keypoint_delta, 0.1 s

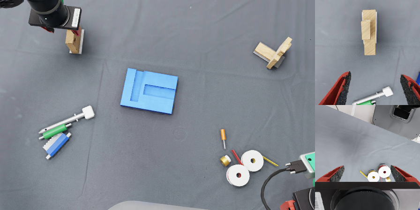R 305 727 -40, -2 99 -10, -97 -4 -23, 98. L -225 772 355, 1 100 0, 99 -1 -11, 57. Camera 921, 0 97 22, 100 0 0

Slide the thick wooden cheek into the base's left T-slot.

R500500500 L500504507495499499504499497
